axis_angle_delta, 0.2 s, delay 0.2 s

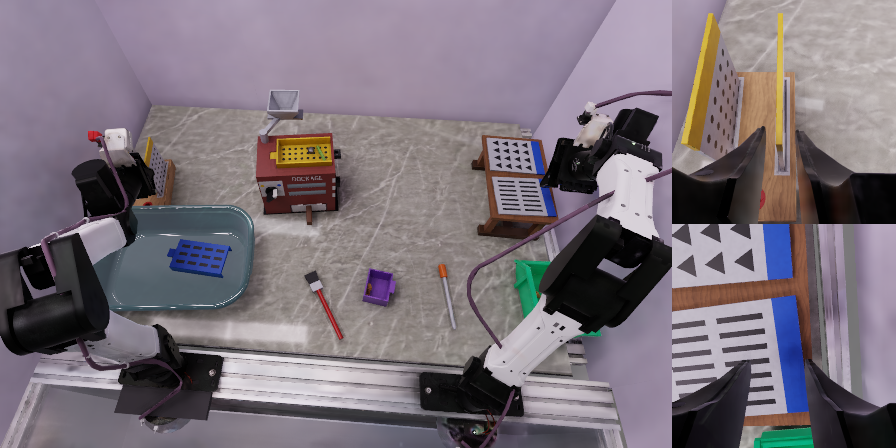R 435 -490 157, 61 -1 -79, -10 -99 -7, 39. L 409 444 134, 94 17 -29, 18 -98 0, 20. Camera -104 -37 849, 49 3 -87, 7 -100 1

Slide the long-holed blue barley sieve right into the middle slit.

right position: -0.4 -0.2 -3.1; rotation: 0.53 0.63 0.57 4.6; gripper: 4.0
left position: -3.6 -2.4 4.4; rotation: -0.41 0.87 0.27 4.0; gripper: 2.0
